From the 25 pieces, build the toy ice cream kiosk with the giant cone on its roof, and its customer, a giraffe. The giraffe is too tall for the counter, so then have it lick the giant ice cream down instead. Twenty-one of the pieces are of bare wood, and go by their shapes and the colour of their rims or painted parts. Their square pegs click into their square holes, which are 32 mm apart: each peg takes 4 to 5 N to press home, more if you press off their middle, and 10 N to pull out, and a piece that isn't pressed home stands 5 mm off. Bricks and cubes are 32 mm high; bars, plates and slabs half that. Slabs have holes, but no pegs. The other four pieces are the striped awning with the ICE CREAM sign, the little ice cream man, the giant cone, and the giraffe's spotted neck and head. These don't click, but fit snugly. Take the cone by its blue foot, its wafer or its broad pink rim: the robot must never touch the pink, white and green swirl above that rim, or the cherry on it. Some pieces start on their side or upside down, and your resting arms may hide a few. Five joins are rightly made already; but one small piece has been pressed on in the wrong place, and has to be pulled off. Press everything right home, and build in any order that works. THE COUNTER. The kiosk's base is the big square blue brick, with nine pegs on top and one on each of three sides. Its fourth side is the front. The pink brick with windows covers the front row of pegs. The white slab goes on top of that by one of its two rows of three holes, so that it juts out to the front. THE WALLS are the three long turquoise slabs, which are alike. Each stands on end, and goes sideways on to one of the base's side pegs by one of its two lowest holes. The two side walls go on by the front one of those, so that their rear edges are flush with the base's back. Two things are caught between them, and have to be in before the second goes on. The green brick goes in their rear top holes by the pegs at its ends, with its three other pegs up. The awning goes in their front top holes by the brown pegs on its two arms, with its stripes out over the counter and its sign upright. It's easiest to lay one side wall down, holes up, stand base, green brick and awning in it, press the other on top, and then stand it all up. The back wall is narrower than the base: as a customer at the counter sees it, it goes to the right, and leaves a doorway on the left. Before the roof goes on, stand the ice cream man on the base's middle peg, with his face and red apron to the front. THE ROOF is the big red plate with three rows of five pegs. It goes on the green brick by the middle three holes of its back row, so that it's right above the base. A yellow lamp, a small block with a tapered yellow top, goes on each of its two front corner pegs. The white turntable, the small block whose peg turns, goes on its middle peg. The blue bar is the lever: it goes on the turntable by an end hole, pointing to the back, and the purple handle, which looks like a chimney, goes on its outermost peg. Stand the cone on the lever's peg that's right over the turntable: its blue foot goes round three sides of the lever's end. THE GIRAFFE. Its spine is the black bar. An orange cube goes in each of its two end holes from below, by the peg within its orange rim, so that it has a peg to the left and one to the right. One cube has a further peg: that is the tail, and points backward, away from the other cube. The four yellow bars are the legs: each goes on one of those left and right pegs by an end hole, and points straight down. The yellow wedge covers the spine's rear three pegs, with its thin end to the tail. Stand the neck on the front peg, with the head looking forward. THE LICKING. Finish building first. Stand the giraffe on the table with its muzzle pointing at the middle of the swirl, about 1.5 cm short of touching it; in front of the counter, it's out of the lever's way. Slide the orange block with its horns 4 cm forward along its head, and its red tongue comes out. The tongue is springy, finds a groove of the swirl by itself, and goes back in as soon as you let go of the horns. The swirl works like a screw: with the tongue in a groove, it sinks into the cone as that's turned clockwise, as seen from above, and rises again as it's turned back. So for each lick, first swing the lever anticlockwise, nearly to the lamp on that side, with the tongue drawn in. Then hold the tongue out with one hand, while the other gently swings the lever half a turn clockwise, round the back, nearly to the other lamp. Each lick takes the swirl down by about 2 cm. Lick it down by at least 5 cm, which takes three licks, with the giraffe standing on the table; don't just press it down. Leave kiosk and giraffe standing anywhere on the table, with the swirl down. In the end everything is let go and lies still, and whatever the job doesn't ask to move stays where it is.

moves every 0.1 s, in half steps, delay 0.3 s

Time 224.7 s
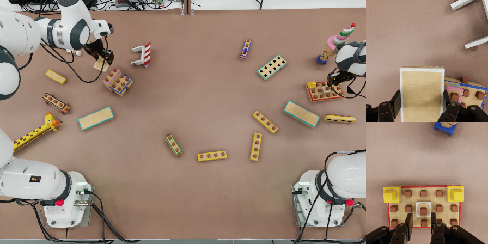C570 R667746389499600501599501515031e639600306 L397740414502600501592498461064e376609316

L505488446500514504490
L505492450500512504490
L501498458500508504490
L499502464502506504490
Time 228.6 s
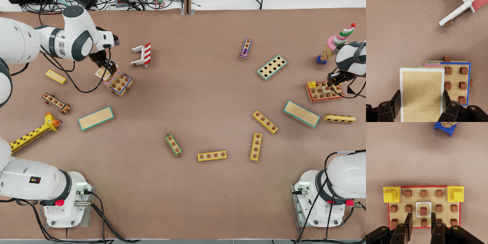C570 R667746389499600501599501515031e639600306 L400741404501600501585500448064e376605310

hold
L500506500
L502508500
L502510500
L502508502
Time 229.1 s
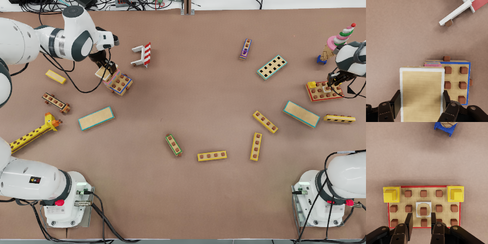C570 R667746389499600501599501515031e639600306 L400741404500600501586500448064e376605310

L502508504
L502510506
L502510506
L502510506
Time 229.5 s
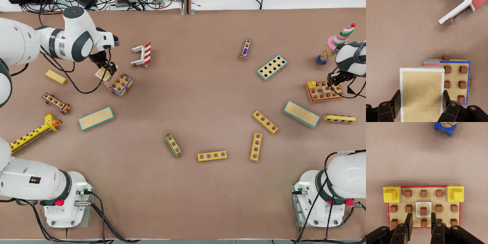C570 R667746389499600501599501515031e639600306 L400742403500600500586500449064e376605310

L502510506
L502512506
L502512506
L502512506
L502512506
L502512506
L502512506
L502510506
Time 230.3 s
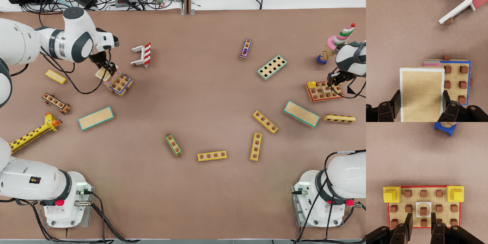C570 R667746389499600501599501515031e639600306 L400742403500600501586500449064e376605310

L502506506
L502502506
L502500506
L502500504
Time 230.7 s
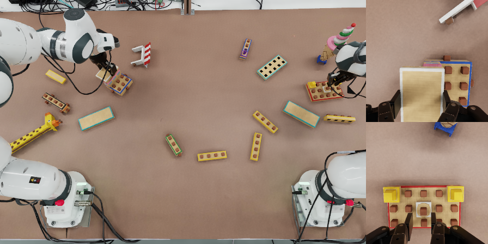C570 R667746389499600501599501515031e639600306 L400744403500600501586500449064e376606311

L500500504
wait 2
L502500502
L502502502
hold
L502504502
L502504502
L502504502
L502504504
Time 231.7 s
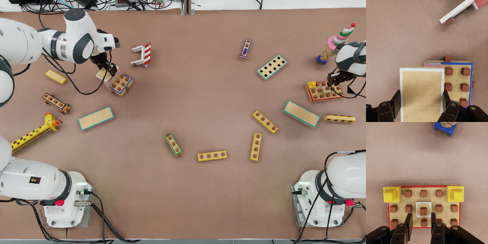C570 R667746389499600501599501515031e639600306 L400744404500600501586500449064e377606312

L502506504
L502506502
L500508502
L500510502
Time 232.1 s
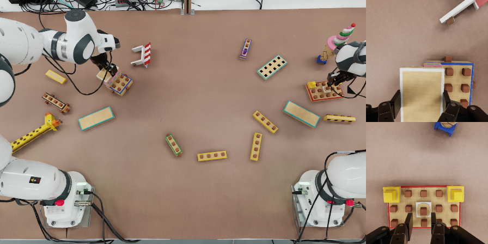C570 R667746389499600501599501515031e639600306 L400745404500600501586500449064e377606312

L500510502
L500510502
L500510502
L500510502
L500510502
L500510502
L500510502
L500510502
L500516502
L500522502
L500526502
L500532502
L500538502
L500542502
L500546502
L500550500
L500552500
L500556496
L500556496
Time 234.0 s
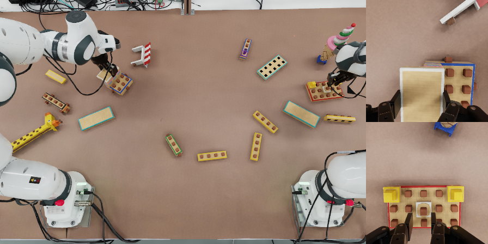C570 R667746389499600501599501515031e639600306 L400746404500600501586500448064e377607313

L500556496
L500556498
L500556498
L500556498
L500556498
L500556498
L500556498
L500540498
L500526498
L500510500
L500496500500500500490
L500496500500500500519
L500496500500500500519
L500496500500500500519
L500496500500500500513
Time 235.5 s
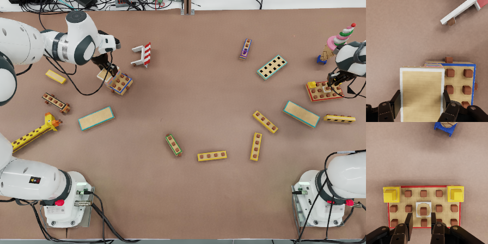C570 R667746389499600501599501515031e639600306 L400746404500600501586501448064e377607313

L500496500
L500496500
L500496500
L500496500
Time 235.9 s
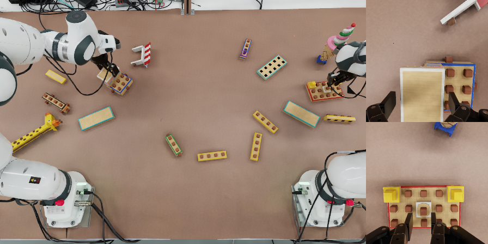C570 R667746389499600501599501515031e639600306 L400746405500600502586501448082e377607313

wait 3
L500494498
L500490496
L500482496
L500472496
L500456494
L498438490
L484438488496494500500
L470442486496490500500
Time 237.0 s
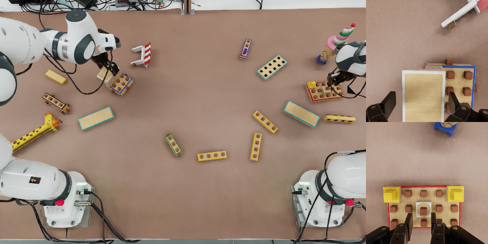C570 R667746389499600501599501515031e639600306 L401745406500600502586501448082e377606312

L454460485492476498473
L442476487488464496473
L434490489484456494475
L434498493482452492491
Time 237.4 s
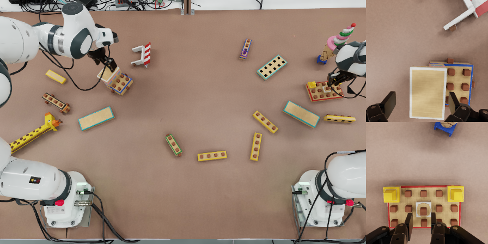C570 R667746389499600501599501515031e639600306 L398738406499600502588502452081e376605310

L434502495482450490500
L434508499484450490500
L436514503482450490500
L436516505482450488500
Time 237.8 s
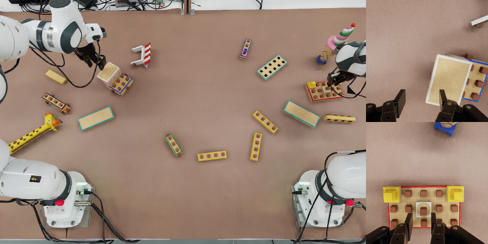C570 R667746389499600501599501515031e639600306 L386736405500600495596499473056e373604310

L438518507482450488500
L438518509482450488500
L438518509482450488500
L438516511482450488500
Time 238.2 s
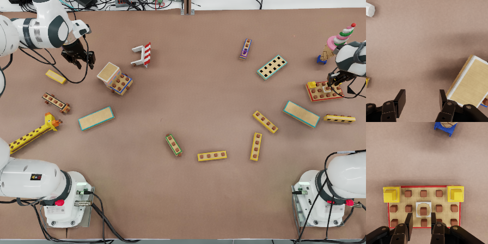C570 R667746389499600501599501515031e639600306 L374737405504599489600496499056e370606312

L438516511482450486500
L438516511482450486500
L438516513484450486500
L438516513484450486500
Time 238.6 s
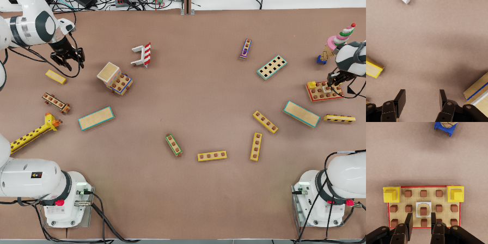C570 R667746389499600501599501515031e639600306 L362739405510598483597495524056e366609317

L438514515484452486500
L436514515482452484500
L436514517482452484500
L436514519482450484500
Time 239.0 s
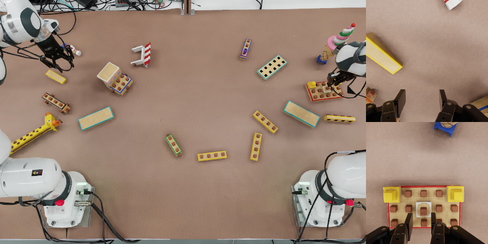C570 R667746389499600501599501515031e639600306 L349741406518596479588495548056e362613321

L436516521484450484500
L436516521484452482500
L460512519490466484500
L464512519490468484500
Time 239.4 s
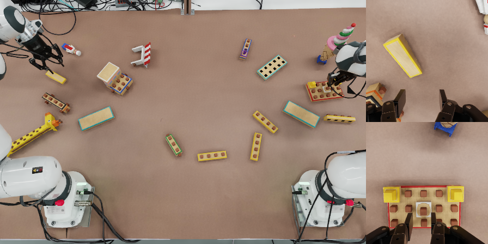C570 R667746389499600501599501515031e639600306 L337742406527593476573497569056e356618326

L472510520490468484500
L478508520490470486500
L478510518492470486500
L482510518494472486500
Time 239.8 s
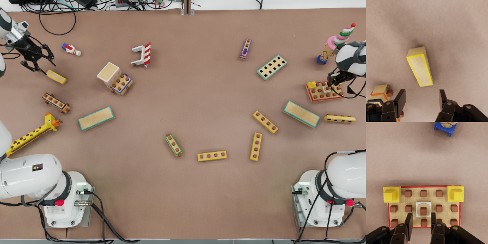C570 R667746389499600501599501515031e639600306 L328744407535590475559500581056e351624330

L490508516496478486500
L498510514498486488500
L502512512500492488500
L506514512502496490500
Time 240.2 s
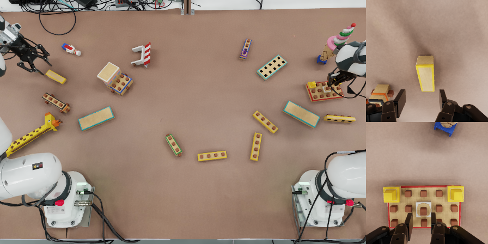C570 R667746389499600501599501515031e639600306 L323746407540589476548503588056e348627332

L508514510502496490500
L510512510504496490500
L512512510504496490500
L512510510504496490500
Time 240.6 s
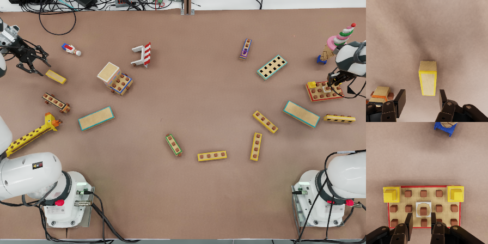C570 R667746389499600501599501515031e639600306 L322748407541588475546504588056e346629333

L512506512504496490500
L510504512506496490500
L510502514506496490500
L510502514506498490500
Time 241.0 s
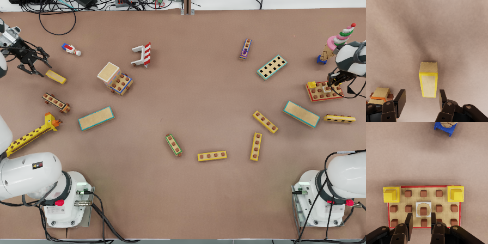C570 R667746389499600501599501515031e639600306 L323749406541588474546504589056e346630333

L508502514506498492500
L508502514506498492500
L508502512506498492500
L508502512506498492500
L508502512506498492500
L508502512506498492500
L508502512506498492500
L506502512506498492500
L504504508504500494500
L500504506
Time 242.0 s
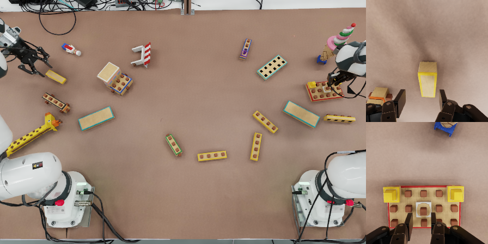C570 R667746389499600501599501515031e639600306 L324749407542587476545503589056e346630333

L500502506
L502500506
L502500504
hold
